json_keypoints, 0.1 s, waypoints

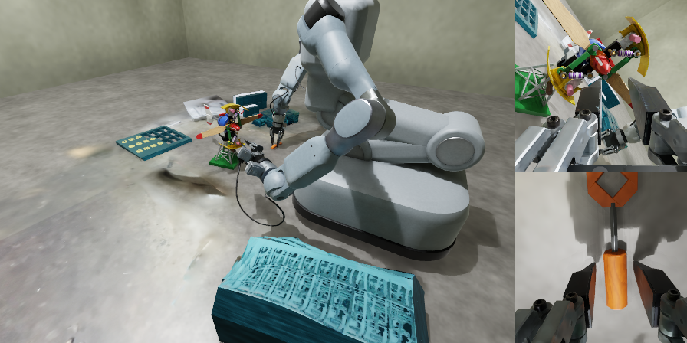R 353 -272 18, 5 9 -99, -100 5 -4, 32. L 252 238 277, 81 -59 6, -33 -36 87, 21. Camera -277 1069 770, 41 -73 -54, -87 -49 1
{"right": {"points": [347.3, -283.0, 137.3, 378.9, -273.4, 19.0, 327.2, -270.7, 16.8]}, "left": {"points": [155.2, 308.6, 269.5, 245.0, 230.5, 295.1, 258.8, 245.5, 258.9]}}

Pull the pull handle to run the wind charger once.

{"right": {"points": [346.7, -282.6, 136.1, 362.5, -272.1, 17.1, 342.5, -271.1, 16.3]}, "left": {"points": [155.7, 308.5, 268.8, 245.8, 230.8, 294.6, 259.3, 245.3, 258.1]}}
